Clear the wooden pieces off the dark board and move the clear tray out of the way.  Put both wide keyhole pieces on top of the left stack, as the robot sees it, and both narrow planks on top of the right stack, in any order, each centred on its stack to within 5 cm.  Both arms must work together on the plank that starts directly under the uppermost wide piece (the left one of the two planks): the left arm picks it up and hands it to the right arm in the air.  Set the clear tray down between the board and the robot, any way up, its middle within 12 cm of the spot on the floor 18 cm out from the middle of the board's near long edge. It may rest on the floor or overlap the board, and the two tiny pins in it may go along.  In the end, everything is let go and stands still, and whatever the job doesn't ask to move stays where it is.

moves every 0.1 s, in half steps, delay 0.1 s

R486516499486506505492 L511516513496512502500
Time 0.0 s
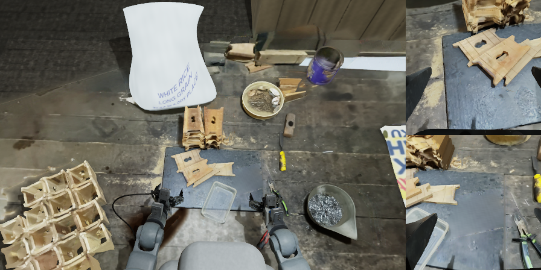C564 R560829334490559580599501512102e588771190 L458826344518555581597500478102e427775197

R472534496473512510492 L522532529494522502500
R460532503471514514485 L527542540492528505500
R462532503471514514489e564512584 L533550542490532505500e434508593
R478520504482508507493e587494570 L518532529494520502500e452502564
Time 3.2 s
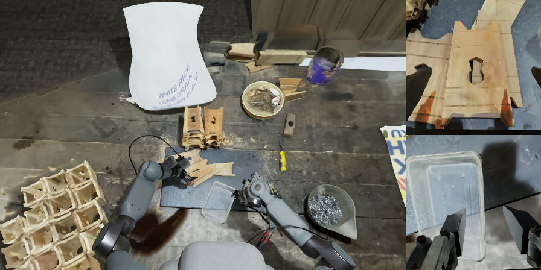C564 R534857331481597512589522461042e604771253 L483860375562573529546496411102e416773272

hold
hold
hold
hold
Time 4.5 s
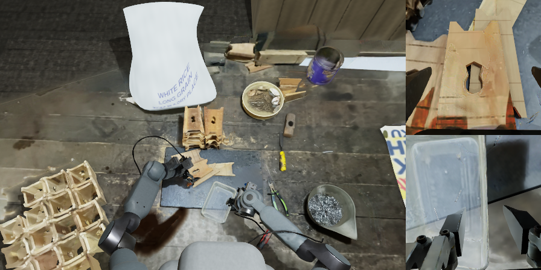C564 R528870325480597513589524462042e601773252 L487865377562573528545495411102e421773276

R494532504 L513552511
R496524500 L496544504
R498512500500500500460 L490532503
R500504502500500500460 L496522502
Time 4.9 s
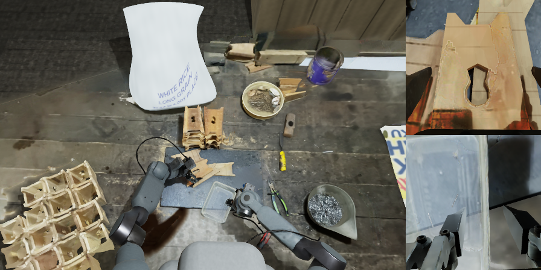C564 R527875326480597513589523462036e599774253 L490874379563573527545494411102e429773281

R500502500500500500470 L496512500500498500468
R500502500500500500490 L496504502500498500468
Re509492509 L496500502500500500477
R500500500e509492511 L498500500500500500486
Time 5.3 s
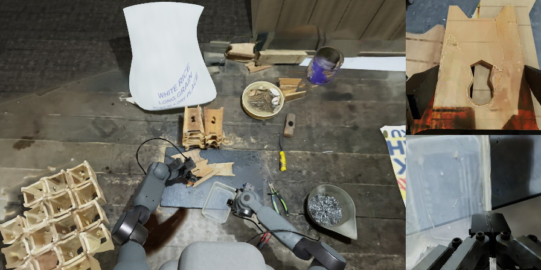C564 R527875326480597513589524462001e599774254 L489876379562573527546494411085e431773283

L498500500500498500486
L498500500500498500486
R500484500 L498480500
R500468500 L498460498
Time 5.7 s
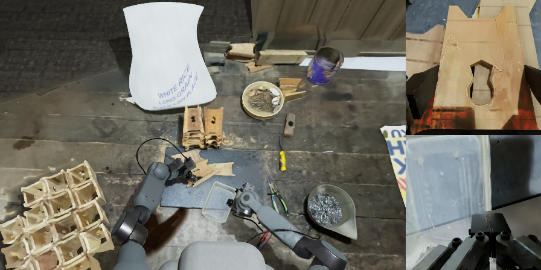C564 R527875326480597513589523462002e600773255 L489875379562574527546494412085e429773282

R498442504 L503428492
R496428504 L509408485e433496461
R495450508 L509436491e456494477
R492478507 L512474497
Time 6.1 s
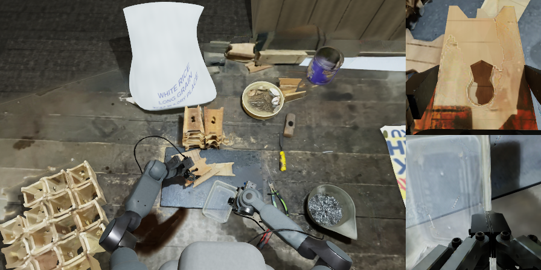C564 R527865325481597513589523462002e603772254 L488863377562574528547493412085e420773276

R498496500 L508498495
hold
hold
hold
hold
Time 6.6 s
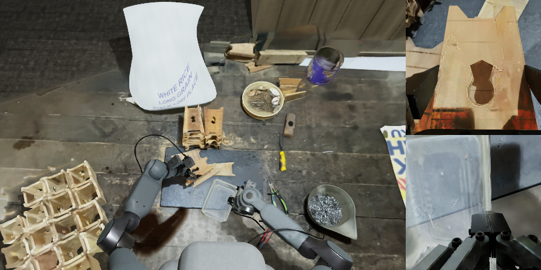C564 R527864326480597513589523462002e604771254 L489861377562573528546494412085e419773275

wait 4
R490504475500494500499 L498476498500494500490
R482506447500486500499 L496452498500486502490
R477512425498482500499 L496432502500482500490
R477512423498482500499 L500424502502482500490
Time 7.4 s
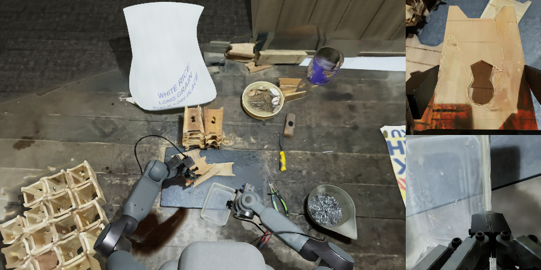C564 R525864320480597513592523467002e605771252 L488856376559575531553494415085e416773271

R477512423498482500499 L498422502502482500490
R482508445498486500499 L500444502502488498490
R487506463498492500499 L499444512502484500490
R492504472500494500499 L489436517500476502490
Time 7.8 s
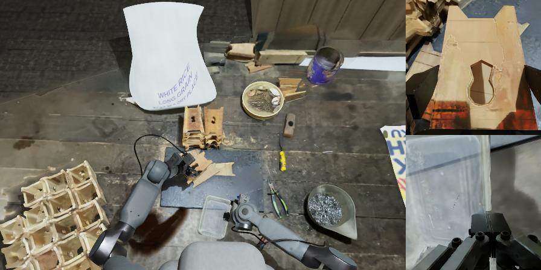C564 R521866308479597509595523477002e606771249 L487844376554575538563494422085e412774266

R492506470500494500499 L499426518502478500490
R492506467500492500499 L500432532502476500490
R489506465498492500499e510492501 L485444541500472506490e416392588
R492506470498494500499e508492505 L488454535500478506490e453422568
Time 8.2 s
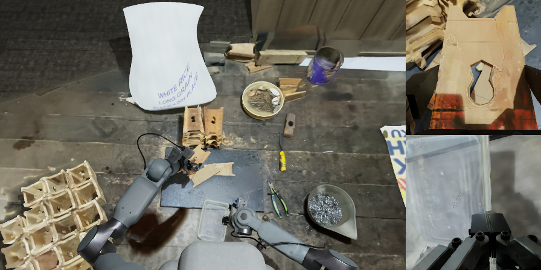C564 R520867303478597509595523481002e607770247 L486832381547575547576493436085e404767270

R492504478500494500499 L489466547500480506490e490452557
R492504476500492500499 L492472563500476504490
R492504472500492500499 L493474565500478504490
R494510470500494500499 L493484565498480502490e527484546
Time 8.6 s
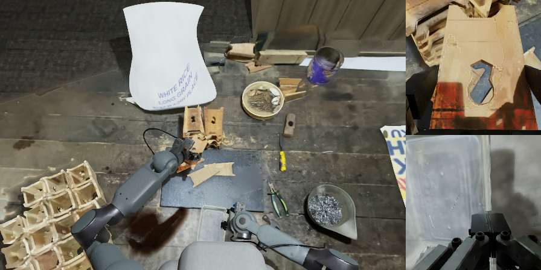C564 R518867298478597508596523486002e608770248 L485825391536576554586495450085e402757282

R492516470498494500499 L487492575500478502490
R492520470498494500499 L488496579500476502490
R495516482 L491498549500486500490
R494516478498496500499 L490496551500486500490e521476539
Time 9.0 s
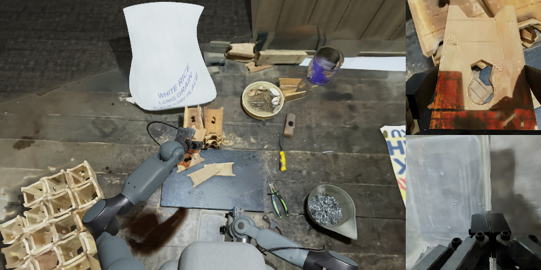C564 R517870294477597507597523489002e608770247 L484824404527577558592496462085e410756290

R494518476500494500499e500498506 L487498567500480502490e534470552
R492522469498492500499e500498506 L488494581500478504490
R499514482 L489498549500486502490
R502516496 L485500549500484502490
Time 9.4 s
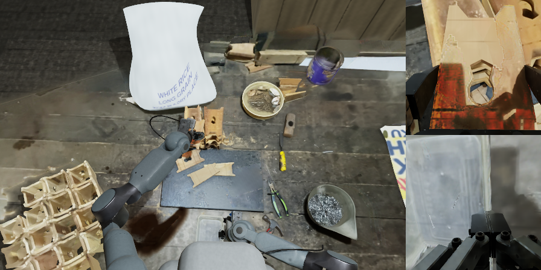C564 R516873289477597505597524493002e608770247 L484824415519578560596497473085e418753299

R500524498 L485500567498478502490e549468547
R500530496 L492494581500476500490e564458558
R500520496 L480494556502486504490
R500518494 L479514546498486502490
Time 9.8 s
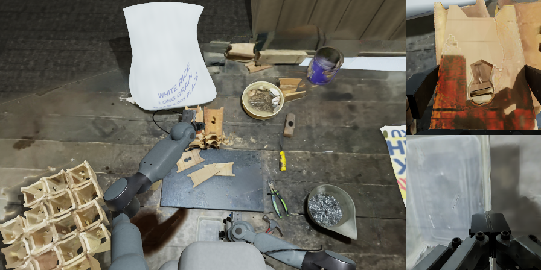C564 R516877289477597505597524494002e607771247 L483823427511578562599497485085e428748306

R500518496 L484528557498480502490
R502516494 L491518549500484502490
R500508496500500498533 L481524521500492502490e531480518
R498504494500500500533 L479532510e515486511
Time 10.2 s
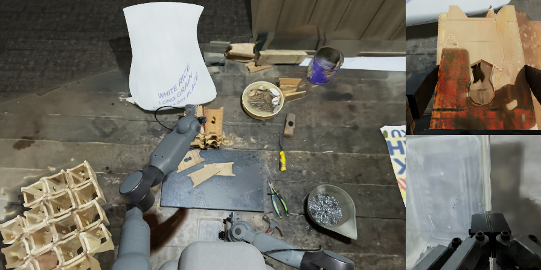C564 R516879289477597505597523494005e606771248 L483827435505578562600498494085e440746311

R498502494500500500526e503496508 L488526505
R502502494500500500508e503496510 L494518504
L494508504500500500518
L492502503500500500518
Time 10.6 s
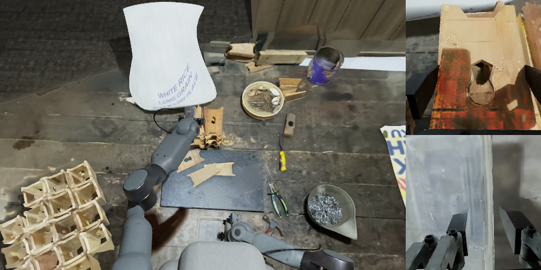C564 R516879288477597505597523494033e607771248 L482832436504578562600499495086e442745312

R504484500 L494500500500500500514
R508470499 L496498502
R512450501 Le498488506
R512434501 Le497486508
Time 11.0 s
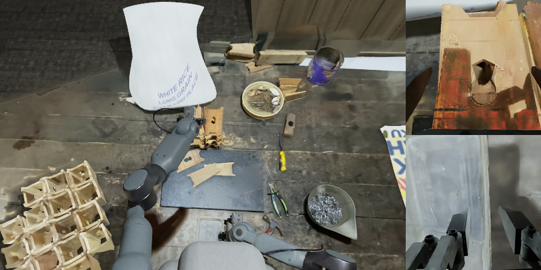C564 R517875288477597505597523493033e609769248 L482832436505578562600498495101e442744312

R504454504 L490472503
R496482502 L494448498
L508446473500510496500
L520460444502520496500
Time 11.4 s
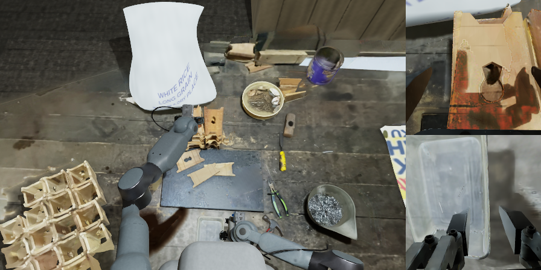C564 R518868288477597506597524494033e612767247 L479826435504578562600499494101e436742312

L513480435500520498500
L523492424498524496500
L522494420500526496500e416476476
L514502415498526496500e418468476
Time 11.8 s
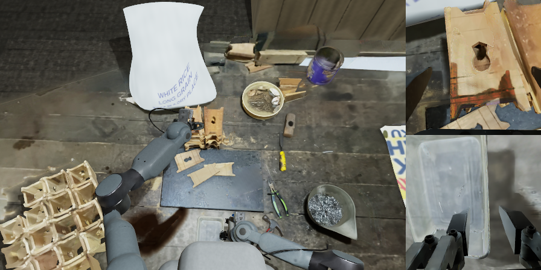C564 R518868288477597506597524494033e612767248 L480820424514577562598498480101e419741307

L516504441498518498500
L514506443498518498500
L513510427498526498500
L505516423498524498500
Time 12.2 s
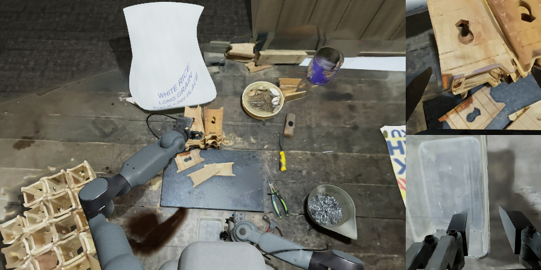C564 R518868288477597505597524494033e612767248 L481819413524576560594498465101e407737302

L510530421498526496500e457474481
Re501496510 L516540419496528496500e463474483
Re501496512 L503540428496524500500
L506538441498520498500
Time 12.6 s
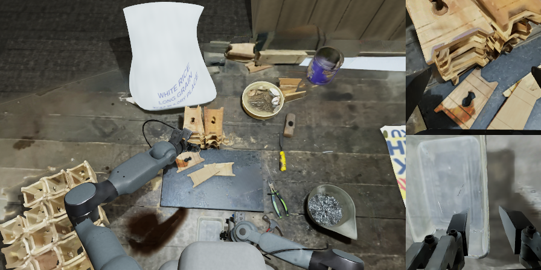C564 R518869288477597505597523493033e612766248 L482823400535576555586498448101e398734298

L506544445496518498500
L502552442494518498500
L502550444496518498500
L498556448496516498500
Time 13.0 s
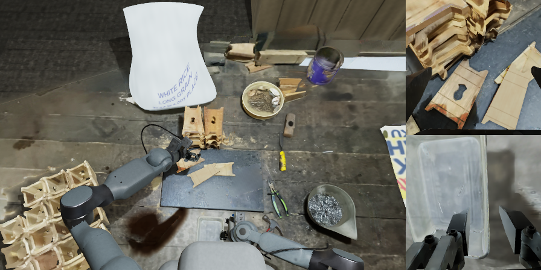C564 R518868288477597506597523494033e612766249 L483829391544575550577498436101e395733295

L499560452496516498500
L495562454496516498500
L495562456496516498500
L497562456496516498500
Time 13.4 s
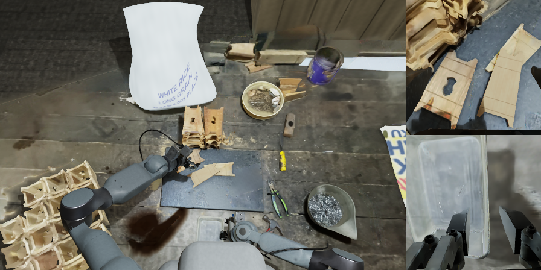C564 R518868288477597505597523494033e612766249 L484838384551574544568497426101e395735294

L499562458496514500500
L497562458496514500500
L499560458496516498500
L493552464496512498500
